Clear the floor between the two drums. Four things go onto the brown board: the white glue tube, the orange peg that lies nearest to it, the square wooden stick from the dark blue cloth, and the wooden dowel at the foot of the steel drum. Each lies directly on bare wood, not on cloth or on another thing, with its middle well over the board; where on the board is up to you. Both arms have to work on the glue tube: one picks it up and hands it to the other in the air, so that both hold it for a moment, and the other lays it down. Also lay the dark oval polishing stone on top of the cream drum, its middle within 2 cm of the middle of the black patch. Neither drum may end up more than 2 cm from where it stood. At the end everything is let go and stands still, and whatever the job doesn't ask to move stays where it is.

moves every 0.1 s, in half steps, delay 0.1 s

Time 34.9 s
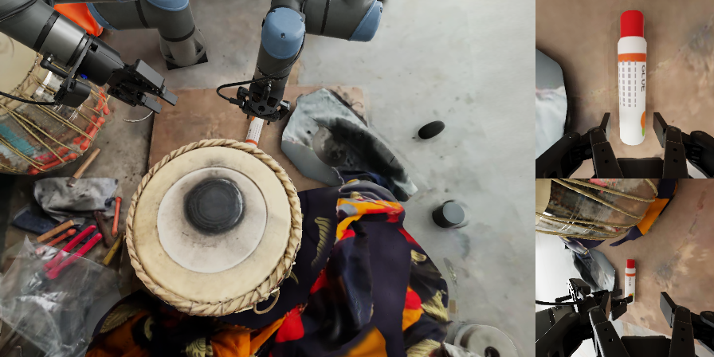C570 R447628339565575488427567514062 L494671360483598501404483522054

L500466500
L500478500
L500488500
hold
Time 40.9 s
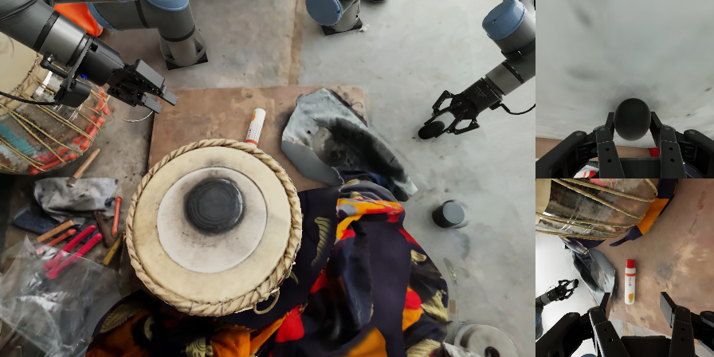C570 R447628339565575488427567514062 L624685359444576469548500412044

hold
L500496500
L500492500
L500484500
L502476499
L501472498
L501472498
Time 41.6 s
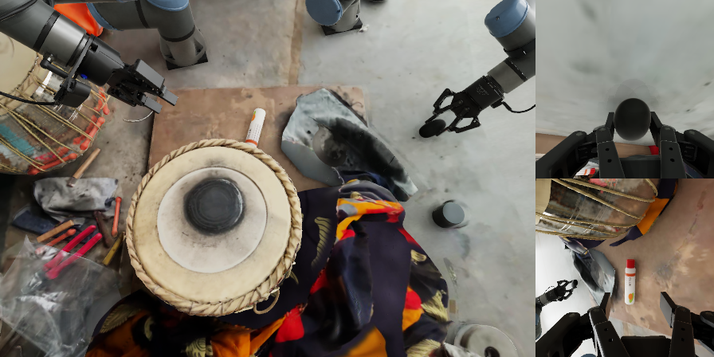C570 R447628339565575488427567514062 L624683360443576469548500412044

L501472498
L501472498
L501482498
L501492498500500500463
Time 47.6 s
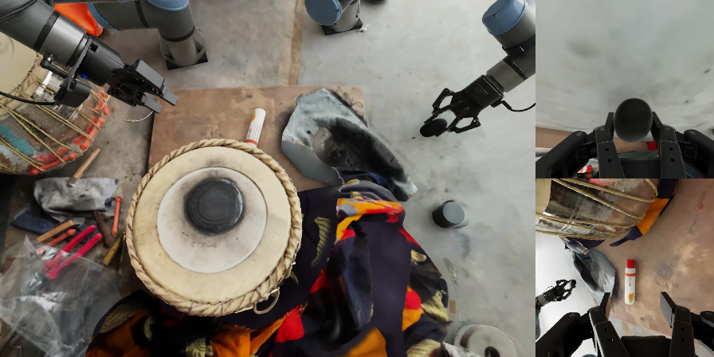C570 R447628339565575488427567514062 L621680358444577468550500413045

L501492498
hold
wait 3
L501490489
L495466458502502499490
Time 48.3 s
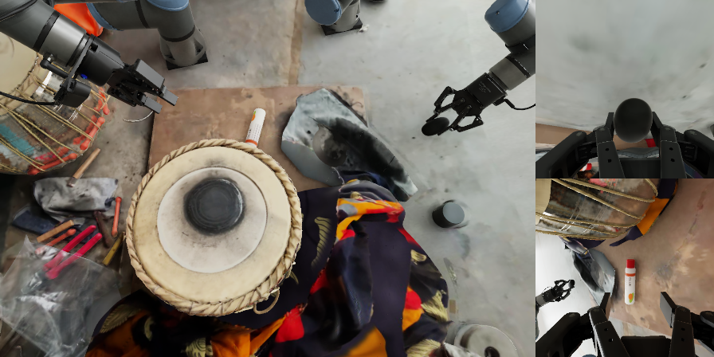C570 R447628339565575488427567514062 L622678358444577468550500413045

L483432413503504497490
L463396369505506495490
L435364341504506493490
L397334325502508493490
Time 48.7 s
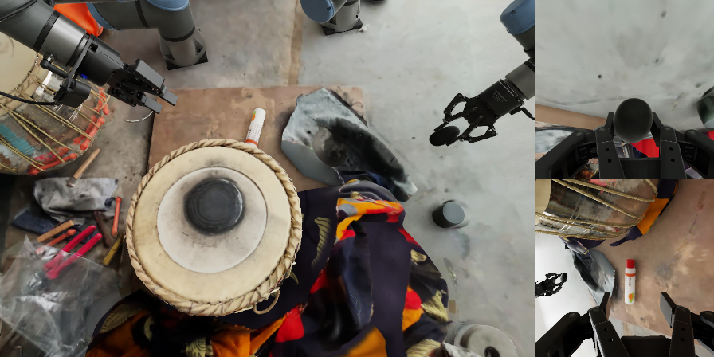C570 R447628339565575488427567514062 L618665340445579471548501412045

L360310324501508496490
L326296337501508496490
L382368405
L370372425499504498490
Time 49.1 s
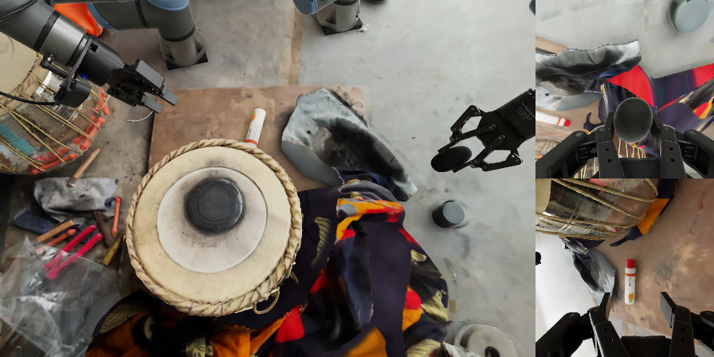C570 R447628339565575488427567514062 L593631310447581475543500410045

L354364435500506500490
L311326428498508501490
L348368460
L402420481
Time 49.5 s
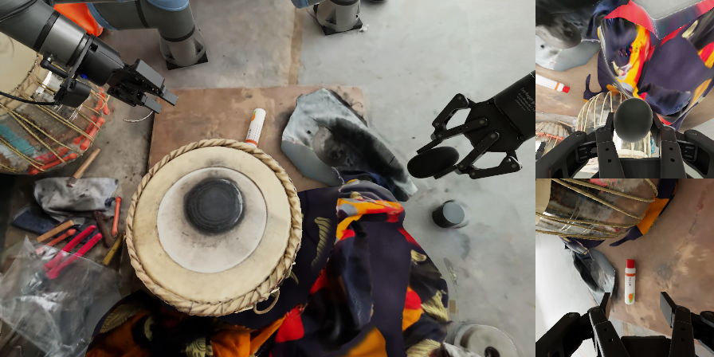C570 R447628339565575488427567514062 L565606298446581476540500408045

L457462493
L490490501
hold
hold
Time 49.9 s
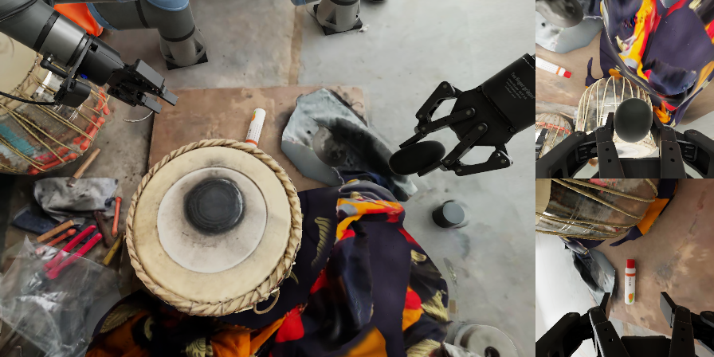C570 R447628339565575488427567514062 L556599296446581476540500408045

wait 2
L471498485
L393498448498504501490
L283498407497506503490
L191500396497508505490
L280502437499504504490
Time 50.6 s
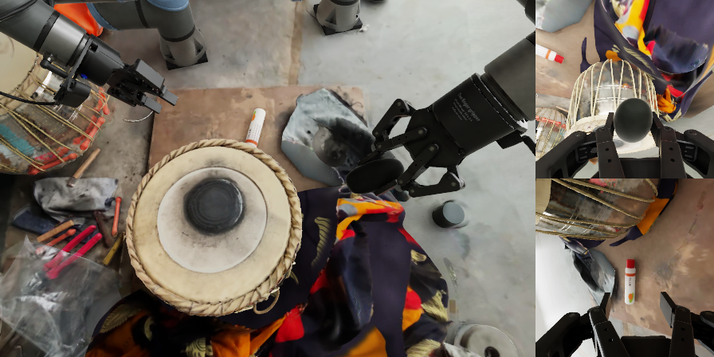C570 R447628339565575488427567514062 L531598286445580476538498407045

L272504461500504506490
L271504478500504508490
L299504483500504506490
L389506496501502504490
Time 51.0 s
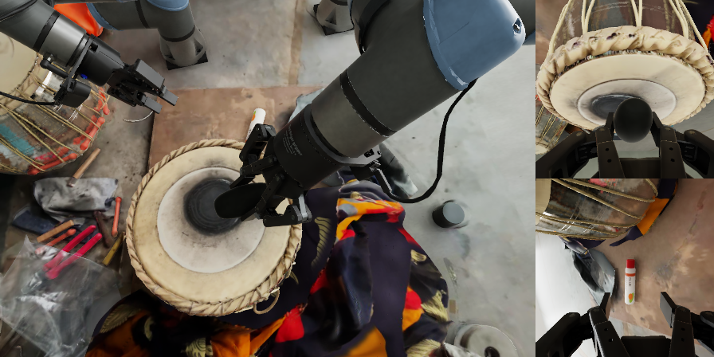C570 R447628339565575488427567514062 L486597278441577477535499406045

L465504499
L471504499
L501504498
hold
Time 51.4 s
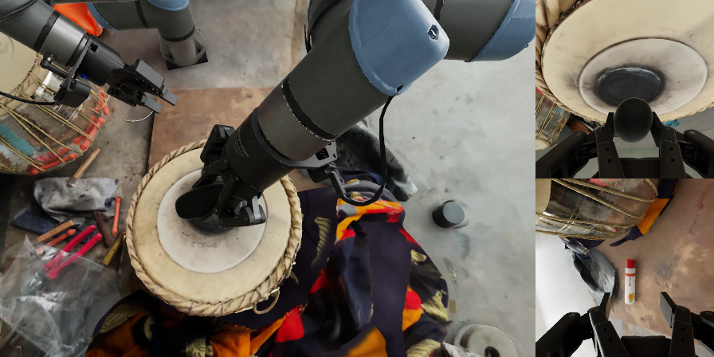C570 R447628339565575488427567514062 L477597278440577478535500406045

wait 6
L500508500
L500516500
L500522500
L498520501
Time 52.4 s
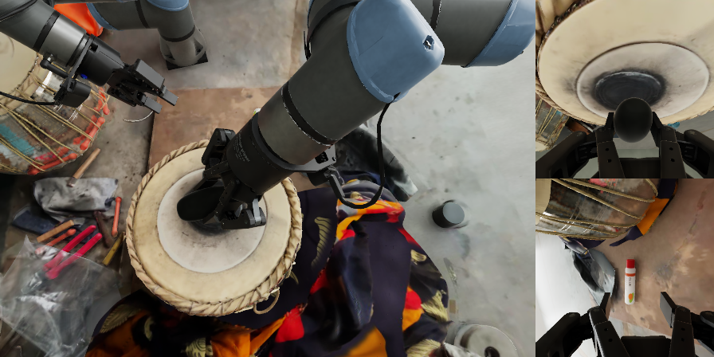C570 R447628339565575488427567514062 L477600277440577478535500406045

L498518499
L498516499
L498512501500500500524
L499508502500500500524
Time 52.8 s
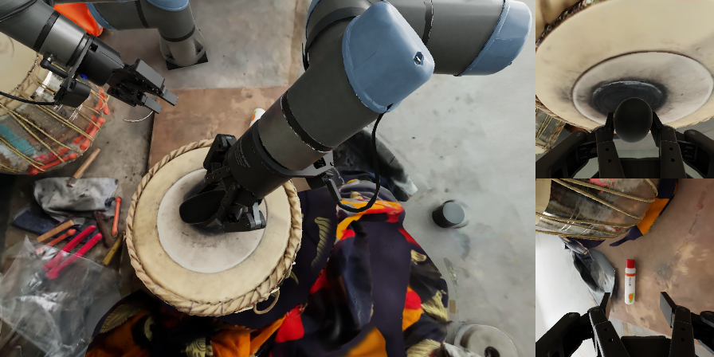C570 R447628339565575488427567514062 L477602277440577478535500406045

L499504502500500500524
L498500501500500500516
L498494501500500500519
L499490502500500500516
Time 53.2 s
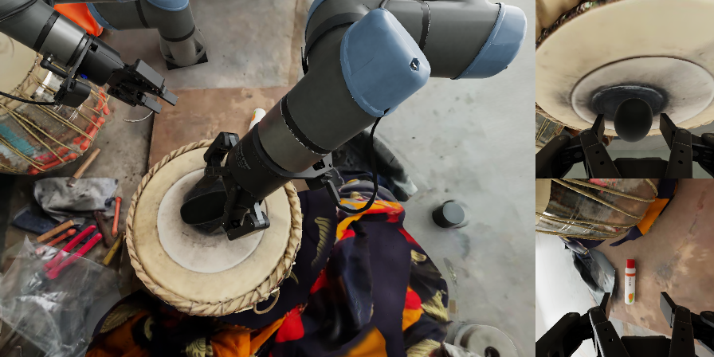C570 R447628339565575488427567514062 L477603277440577478535500406069

L501482502500500500515
L501472502
L500462500
L500464500
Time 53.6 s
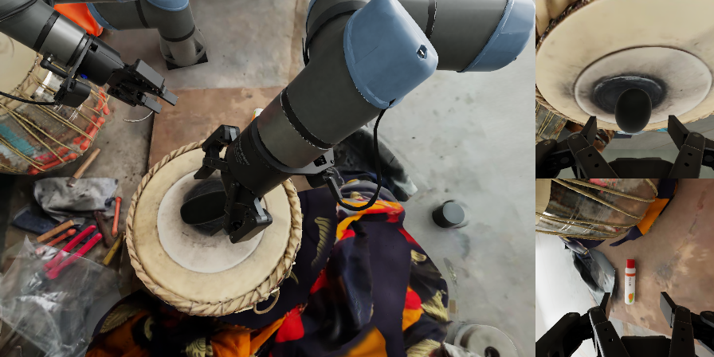C570 R447628339565575488427567514062 L477600277440577478535500406084

L500466500
L500470500
L500484500
L500494500
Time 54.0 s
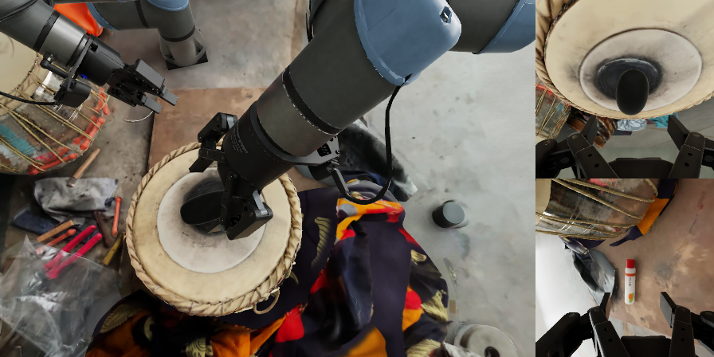C570 R447628339565575488427567514062 L477593277440577478535500406084

hold
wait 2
L524494512
L582470544
L653440594
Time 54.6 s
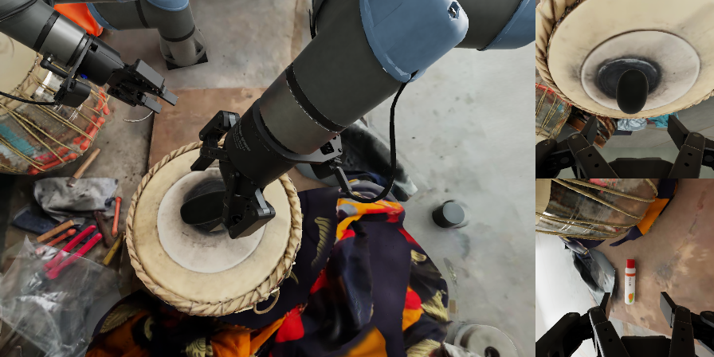C570 R447628339565575488427567514062 L480593279440577478535500406084

L691424642
L684434668
L645452662
L591472616
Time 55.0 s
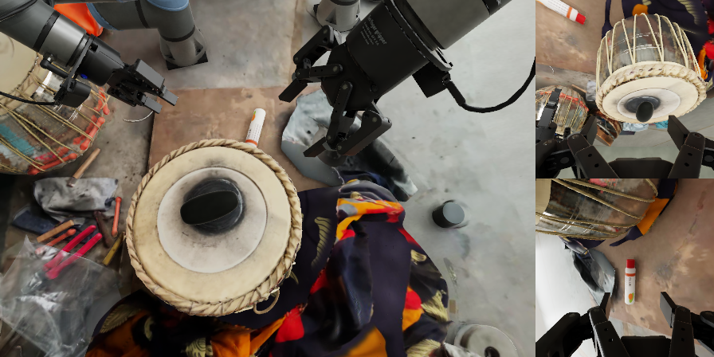C570 R447628339565575488427567514062 L511582304440577478535500406084

L537488554
L508496514
hold
hold
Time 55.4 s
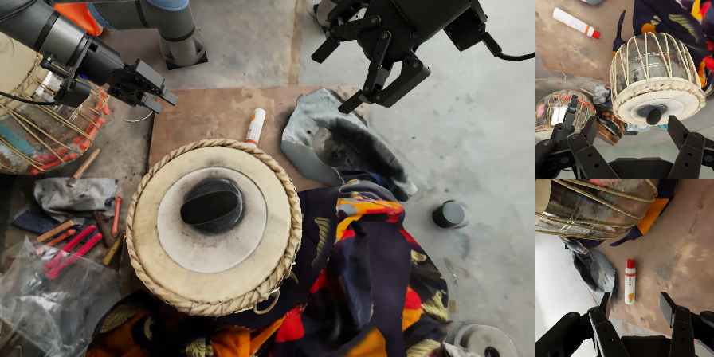C570 R447628339565575488427567514062 L519579314440577478535500406084

hold
R492510486497498505500
R468538449494498516500
R431576398488496534500
R395614354487492551500
R366640333485488562500
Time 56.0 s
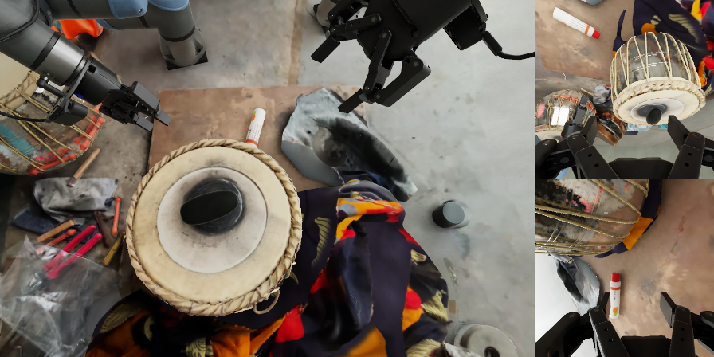C570 R439637328555582485418556510062 L519579314440577478535500406084

R349656329489486567500
R342658343493484566500
R350646366496484561500
R376618401498486548500
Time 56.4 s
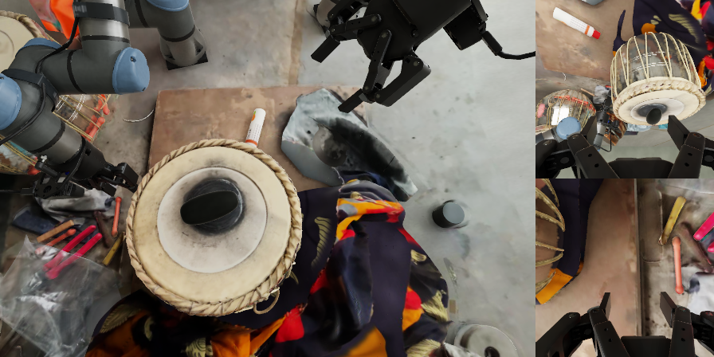C570 R412665298518597483402518499062 L519579314440577478535500406084

R420576441500492531500
R464534474502496514500
R490510494
hold
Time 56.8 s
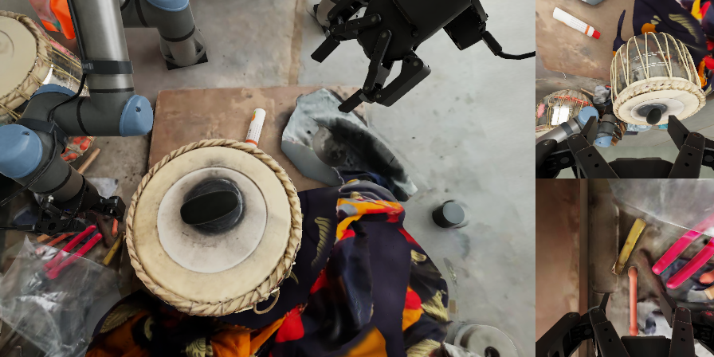C570 R399678287501599483400500494062 L519579314440577478535500406084

hold
hold
R499510498500500500462
R501518496500500500462
R500522494500500500463
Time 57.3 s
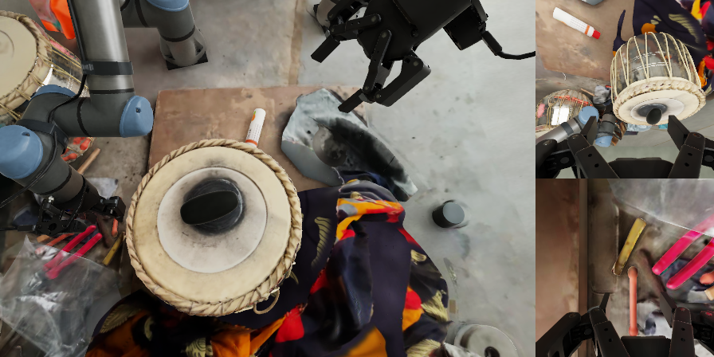C570 R399679287501599483400500493054 L519579314440577478535500406084

R501524496500500500479
R501522496500500500494
R501524496
R501520496
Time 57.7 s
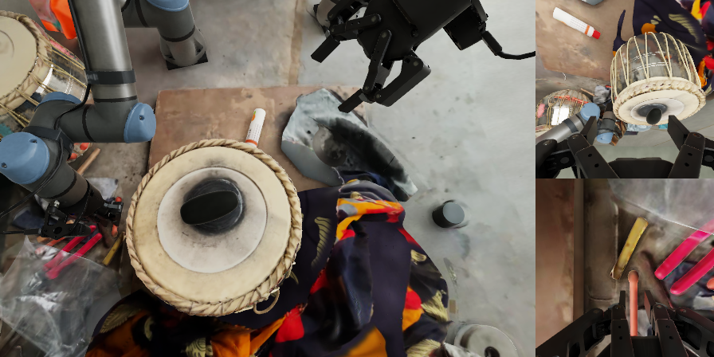C570 R399683286501599483400500493025 L519579314440577478535500406084

R501518496
R501512498
R501510498
R501506498
